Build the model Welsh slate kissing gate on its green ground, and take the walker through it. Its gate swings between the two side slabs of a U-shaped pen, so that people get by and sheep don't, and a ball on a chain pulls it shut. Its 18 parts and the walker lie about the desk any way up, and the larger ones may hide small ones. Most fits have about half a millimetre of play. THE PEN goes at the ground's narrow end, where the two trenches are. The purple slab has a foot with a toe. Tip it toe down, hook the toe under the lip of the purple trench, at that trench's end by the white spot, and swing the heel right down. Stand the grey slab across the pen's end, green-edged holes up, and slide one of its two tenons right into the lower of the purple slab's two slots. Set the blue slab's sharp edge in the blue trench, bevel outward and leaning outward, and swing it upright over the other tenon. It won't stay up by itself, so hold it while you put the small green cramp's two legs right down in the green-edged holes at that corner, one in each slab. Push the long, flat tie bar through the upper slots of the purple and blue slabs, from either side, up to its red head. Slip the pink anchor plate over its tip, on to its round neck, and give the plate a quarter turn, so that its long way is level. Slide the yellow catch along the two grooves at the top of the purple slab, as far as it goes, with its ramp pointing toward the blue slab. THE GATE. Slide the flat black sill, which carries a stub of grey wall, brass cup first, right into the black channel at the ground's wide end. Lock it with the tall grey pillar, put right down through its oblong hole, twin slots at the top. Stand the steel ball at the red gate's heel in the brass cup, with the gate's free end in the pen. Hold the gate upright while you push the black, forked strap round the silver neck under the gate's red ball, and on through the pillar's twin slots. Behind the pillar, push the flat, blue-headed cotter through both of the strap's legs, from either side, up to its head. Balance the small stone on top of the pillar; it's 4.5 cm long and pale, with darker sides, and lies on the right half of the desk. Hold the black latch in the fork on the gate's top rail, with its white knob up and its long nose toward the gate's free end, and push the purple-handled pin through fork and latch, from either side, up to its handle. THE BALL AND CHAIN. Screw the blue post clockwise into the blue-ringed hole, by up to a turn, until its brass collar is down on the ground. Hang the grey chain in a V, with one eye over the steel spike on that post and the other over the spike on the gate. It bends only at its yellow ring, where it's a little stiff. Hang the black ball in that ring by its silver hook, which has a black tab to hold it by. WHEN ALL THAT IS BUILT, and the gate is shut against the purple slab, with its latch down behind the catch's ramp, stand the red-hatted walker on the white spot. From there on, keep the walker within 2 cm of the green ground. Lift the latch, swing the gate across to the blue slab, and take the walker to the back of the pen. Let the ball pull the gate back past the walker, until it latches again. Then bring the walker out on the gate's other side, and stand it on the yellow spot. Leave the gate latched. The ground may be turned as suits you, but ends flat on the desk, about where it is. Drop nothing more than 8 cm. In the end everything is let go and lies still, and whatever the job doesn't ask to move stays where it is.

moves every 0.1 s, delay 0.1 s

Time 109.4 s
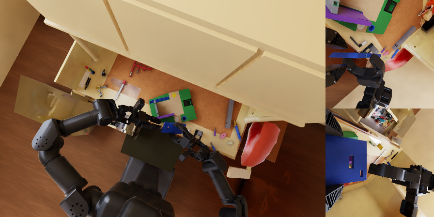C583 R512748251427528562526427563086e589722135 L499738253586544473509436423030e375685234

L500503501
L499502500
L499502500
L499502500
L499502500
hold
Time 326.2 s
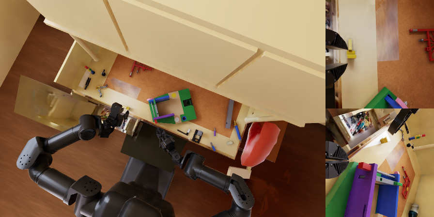C583 R494763247452554569585509553000e589688168 L440764278521586547590501457026e356693212

L501503499
hold
hold
hold
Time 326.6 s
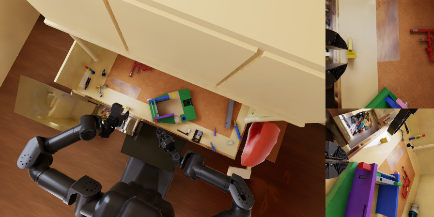C583 R494763247452554569585509553000e589688168 L440765278521586547590501457026e356694212

hold
L502505502
L502508504
L502510504499499500500
L502509504
L502507503
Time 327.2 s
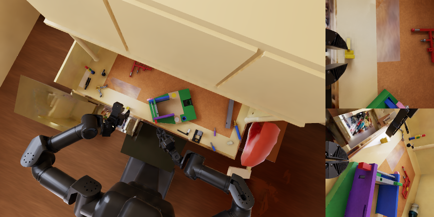C583 R494763247452554569585509553000e589688168 L441768279520586546591501458026e357697213

L501505503
L501505503
L502505503
L502505503
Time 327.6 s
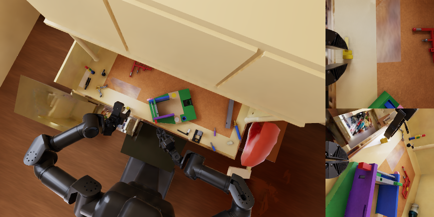C583 R494763247452554569585509553000e589688168 L441771280520586546591501458026e358700214

L502504503
L501503502
L501503502
L501503502
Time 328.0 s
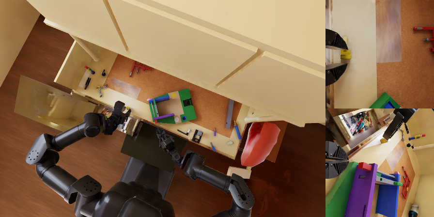C583 R494763247452554569585509553000e589688168 L442773281520586546591501458026e359701214

L502503501
L501502502
L501502502
L501502502
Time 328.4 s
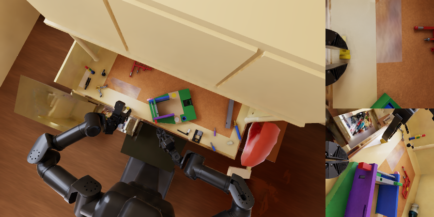C583 R494763247452554569585509553000e589688168 L442774282520586546591501458026e359703215

L502502502
L501502502
L501502502
L501502502
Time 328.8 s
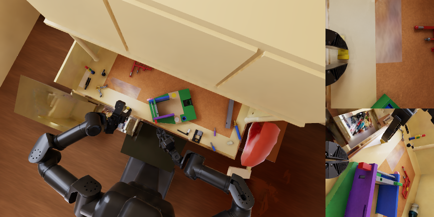C583 R494763247452554569585509553000e589688168 L442775282520586546591501458026e360704215

L502502502
L501502502
L501501501500499500474
L501500500500499500474
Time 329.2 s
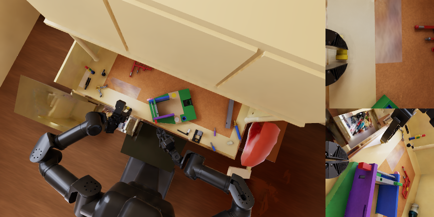C583 R494763247452554569585509553000e589688168 L442776283520586546591501458022e360705215

L501500500500500500483
L500499500500500500492
L501499500500500500492
L501499500500500500492
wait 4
L500494500
L500488500
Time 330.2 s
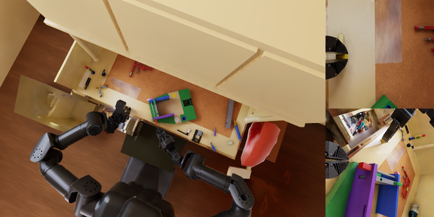C583 R494763247452554569585509553000e589688168 L443776283520587546591501459009e361705215

L500490502
L500489502
L499487501
L499483502
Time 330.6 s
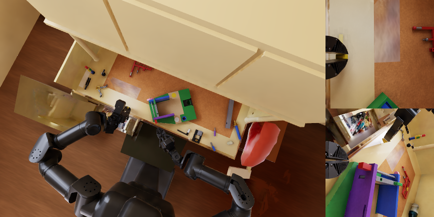C583 R494763247452554569585509553000e589688168 L443772283520587546591501459009e360704216

L500487502
L500488501
L500486501
L500490502
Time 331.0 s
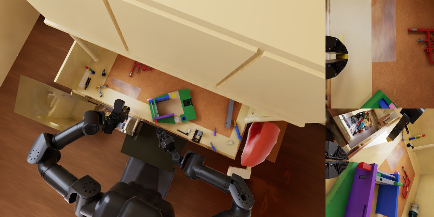C583 R494763247452554569585509553000e589688168 L443767283520587546591501459009e360702216

L500495502
hold
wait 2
R501500500498501502540 L502494498500502500492
R501500500497501504540 L504490495500504500492
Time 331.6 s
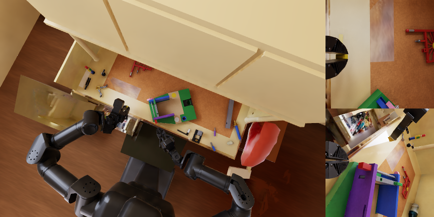C583 R494763246451554568585510552003e589688168 L443765283520587546591501458009e360701216

R503499502497501505540 L505487495501505500492
R503499502498501503540 L504490496501504500492
R504498503498501503533 L507492496500504500492
R503498502497501504522 L509492494500505500492
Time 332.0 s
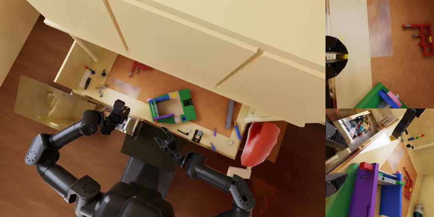C583 R494763246448555566584517552054e590688167 L445761281522586545588502453009e360700216

R505498503497501504510 L511491494500505499492
R504498502498501504500 L511491493500505499492
R505499503498501504500 L511491493500506499492
R504499502497501505500 L511491494500506500492
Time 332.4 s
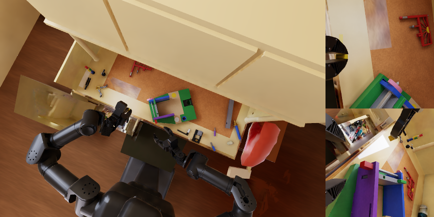C583 R495762246445554564583524551069e590688165 L448758278526587543584501446009e361700218

R504499503498501504500 L509492495500504500492
R504499503498501503500 L510494496500503499492
R505499502498501503500 L512495495500504499492
R505498502498501504500 L513495494500504500492
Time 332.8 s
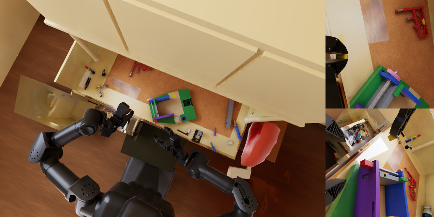C583 R495762246442553562581531549069e591688164 L452755276529586541581501441009e363702219

R505498502497501504500 L513494495500504500492
R505499503497501504500 L514494495500504499492
R505499503498501503500 L513495496500504500492
R506498503498501503500 L513495495500504500492
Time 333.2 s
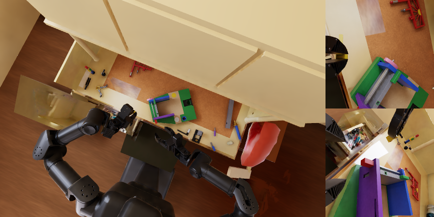C583 R496762246439552560580538548069e592688162 L458752273531586539577501436009e366704222

R505499502498501503500 L512495496500503499492
R506499503498501503500 L511496496500503500492
R505498502498501504500 L513497496500503500492
R506498502498501504500 L515497497500503499492
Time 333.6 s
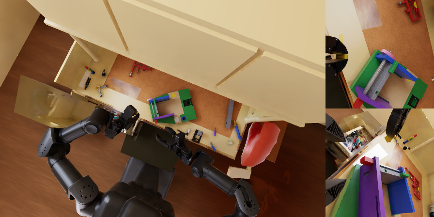C583 R497761246437551558578543546069e592688161 L462750271533586538574501433009e370706225

R506499502497501504500 L514497497500503500492
R506499502497501503500 L514496496500504500492
R506498502498501503500 L515496496500504500492
R506498503498501504500 L514497497499503500492
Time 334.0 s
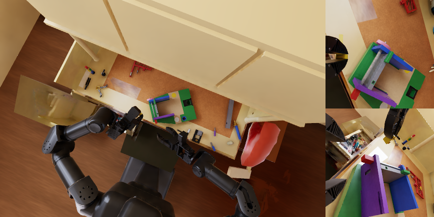C583 R499761246434550556575549544069e593688160 L468749270535586536571501429009e374707228

R506498503498501503500 L512498497499503500492
R506499502498501503500 L512498498500503500492
R506498502498501503500 L514498498
R507498503497501503500 L515498498500503499492
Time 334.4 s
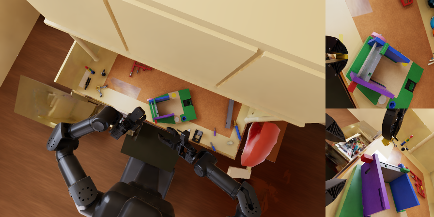C583 R500760246432548555573555542070e594688158 L473748269537586534568501426009e378708231

R506498502497501504500 L515498498500503499492
R507497503498501504500 L514498498500503500492e510495508
R507498503498501503500 L515498497499503500492e510493509
R507498503498501503500 L515497499500503500492
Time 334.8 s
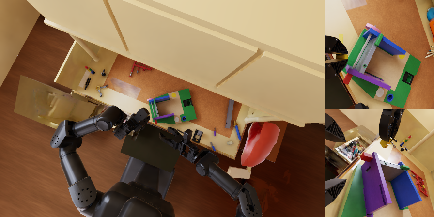C583 R502760246430547553570560539070e594688157 L479747268539586533564500423009e383708234

R506498502498501503500 L513498498
R507498503498501503500 L512499499500503500492
R507497503498501503500 L514499499500503500492
R508497503498501503500 L515499500500503500492
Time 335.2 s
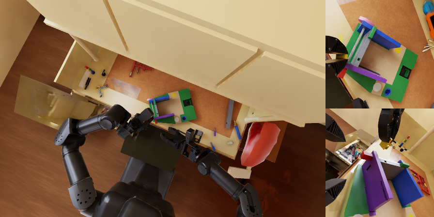C583 R503760246428545552567565536070e594688157 L485746267540586531561500421009e387708237

R507497503498501504500 L515500499500503500492e511494507
R507497503498501504500 L515500500500503500492e510493507
R507498502498501503500 L515499500500503500492
R507498502497501503500 L515499499500503500492
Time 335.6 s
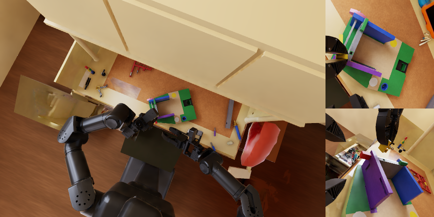C583 R505759246425543551563570534070e595688156 L491746267541586529557500418009e392706239

R506498503498501503500 L513499499
R507497504499501503500 L513500500499502500492
R507498502498501504500 L514501501499503500492
R507498502497501504500 L515501501500503500492
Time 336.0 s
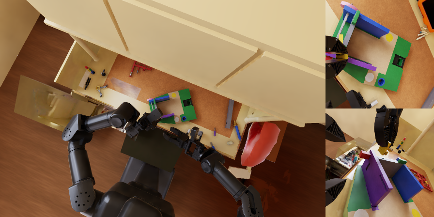C583 R507758246423541549559574531070e595688155 L496746267542586527554500416009e397706241

R507499502497501503500 L515500500500503500492
R507498502498501503500 L515500500500503500492e511494505
R507497502498501504500 L515500501500503500492e510492505
R507498503498501504500 L514500502500503500492
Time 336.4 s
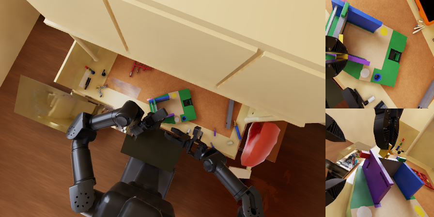C583 R508758245421539548555579527070e595688155 L502746267544586525550500414009e403705243

R507499503498501503500 L512501501500503500492
R506499502497501503500 L512502501500503500492
R506498502497501503500 L514502501500503500492
R506498502498501503500 L515502502500504500492
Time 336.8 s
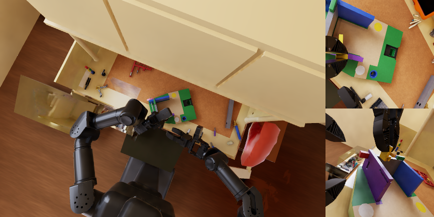C583 R510757246420536547551583524070e595688155 L508746267545586524546500411009e408704244

R506497502498501504500 L515502502499504500492e510490504
R506498502498501504500 L515501502499503499492e509488504
R507499502498501504500 L514500504501503500492
R506499502497500504500 L514502502500504500492
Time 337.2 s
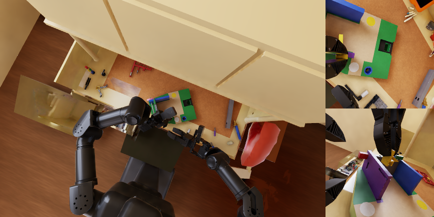C583 R512756246418533546546586521070e595688155 L514747268546586521541499409009e412701245

R505499502497500503500 L512502501500503500492
R505498502498501503500 L511502503500503500492e507490503
R505498502498501504500 L511503502500505500492e505487503
R505499502497501504500 L509503504501504500492
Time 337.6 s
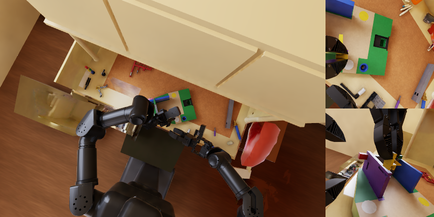C583 R514756246416530545542589517070e595688155 L519748269548586518536499407009e417699246

R505499502497501503500 L508503502500503500492
R504499502498500503500 L507503502499503500492
R504499502498500503500 L507503502500503500492e504489502
R503500501 L506503502500503500492e502487502
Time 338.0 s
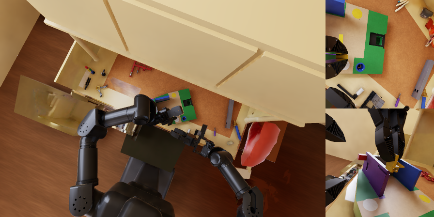C583 R515755246415528544537592514070e595688156 L522749270549586515531499405009e419697247

R503499501499501502500 L504502503501503501492
R503499501498501502500 L504502503
R503500501 L505502500500502500492
R503499502498500503500 L502503501
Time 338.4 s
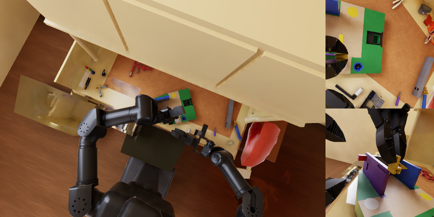C583 R516755246414526544535593511070e595688156 L524750270549586514528500404009e420694247

R504499502497501505500 L500503501500502500492e497493501
R504500502497501504500 L499504500e496492501
R503500500498500503500 L498503502500501500492
R503500501498500503500 L499503500
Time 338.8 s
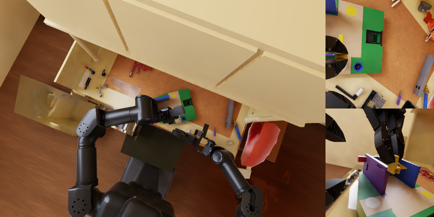C583 R517754246413523543529595508070e594689157 L524751270549586512525499403009e420692247

R503500501498501503500 L499503501500501500492
R503500501498501503500 L499503501
R503500501497501503500 L499503500500502500492
R503501502 L500502500
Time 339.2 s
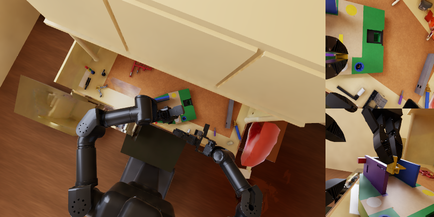C583 R518754246412520543525597505070e594690157 L524752271549586511524499403009e419692247

R502500501498500503500
R503500501496500506500
R504501501496501506500
R504501501496501505500 Le498494501
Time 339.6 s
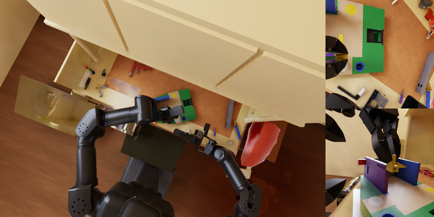C583 R518754246411517542519598501070e593690159 L523752271550586511523499403009e419692247

R502500501497500503500 Le498494501
R502500502498500503500
R503499501497501505500
R503501501497501503500
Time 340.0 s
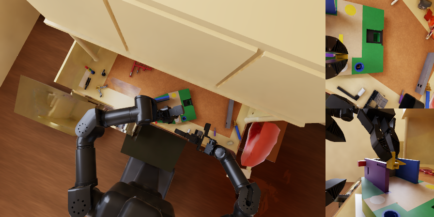C583 R519753246410513542512599496070e593691160 L524752271550586511523499403009e419691248

R502501501
hold
hold
hold
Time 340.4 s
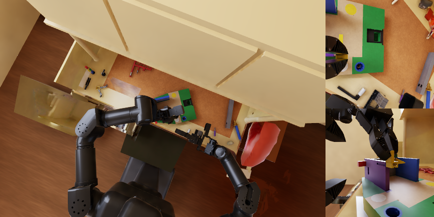C583 R520753246410512542511599494070e592692161 L524752271550586511523499403009e419691248

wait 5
L500500500500500501492
L499501499
L498501499
L496501499
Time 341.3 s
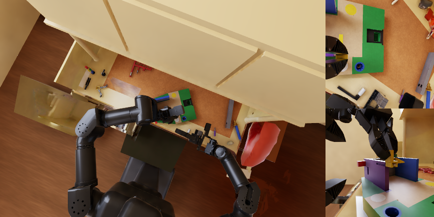C583 R520753246410512542511599494070e592692161 L523752271549586511523499403009e419690248

L496501499
L496501499
L496501499
L496501499
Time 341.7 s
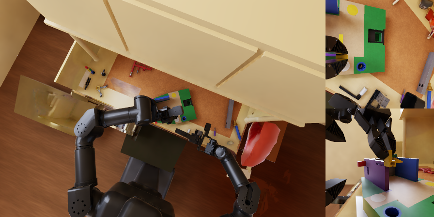C583 R520753246410512542511599494070e592692161 L522752270549586511523499403009e418690248

L497502499
L498501499
hold
hold
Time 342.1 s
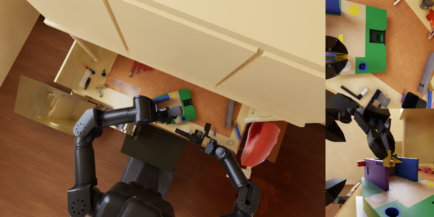C583 R520753246410512542511599494070e592692161 L521752270549586511523499403009e417690248

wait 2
L496501499
L493501499
L492501498
L493500498
L496500499
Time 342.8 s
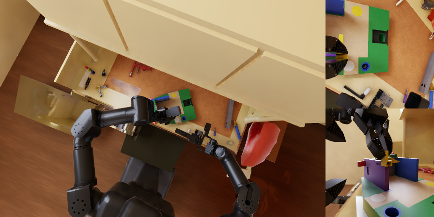C583 R520753246410512542511599494070e592692161 L519752270549587511523499403009e414691247

L496500499
L495501498
L495501499
L496501499
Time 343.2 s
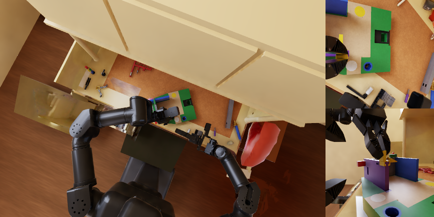C583 R520753246410512542511599494070e592692161 L517752269549587511523499403009e412691247

L496500499
L496500499e497494500
L496500499e497494500
L496500500
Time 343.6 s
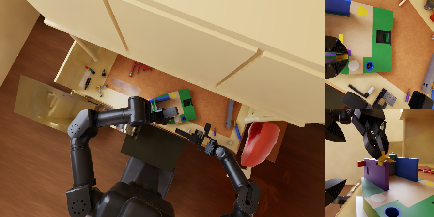C583 R520753246410512542511599494070e592692161 L515752269549586510523499403009e411690247

L497500499
L497500499
L497500500
L497500500
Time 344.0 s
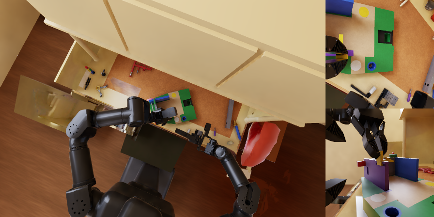C583 R520753246410512542511599494070e592692161 L514752268549587511523499403009e409690247

L497500499
L497500499
L497501499
L497501499
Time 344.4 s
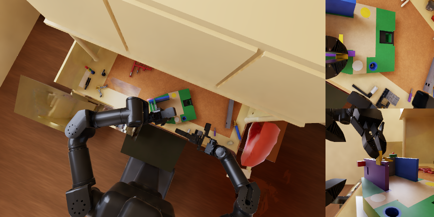C583 R520753246410512542511599494070e592692161 L513752268549587511523499403009e408690247

L498500499
hold
hold
hold
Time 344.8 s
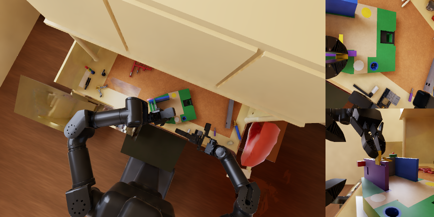C583 R520753246410512542511599494070e592692161 L512752268549587511523499403009e407690247

hold
L499501500500500501514
L499501500500500501510
L500500500500500501508
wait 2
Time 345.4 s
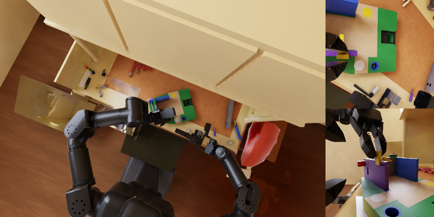C583 R520753246410512542511599494070e592692161 L512753268548587511523499403018e408690247

hold
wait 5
R502498500503498498480 L497496500
R503495499505497495480 L495492499
R505494500507496494484 L493488500
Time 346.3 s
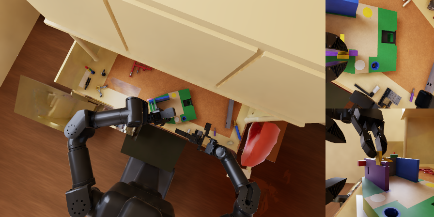C583 R520753246410513541513599497061e592691161 L511752267548587510523499403018e408689247

R507494499508495493494 L493486499
R508496500508495493500 L493485500
R511495500510495492500 L494486499
R514496499511494490500 L494487500
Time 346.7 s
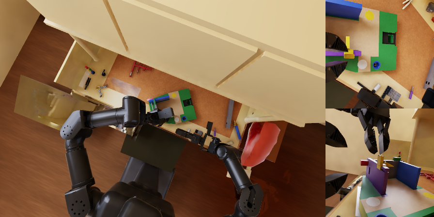C583 R523752245408519536523597509051e593688160 L508747267548587510523499403018e405687247

R511496499507496493500 L496491500
R510496499506496495500 L498496501
R513498497508495493500
R516498499509496492500 Le497493499
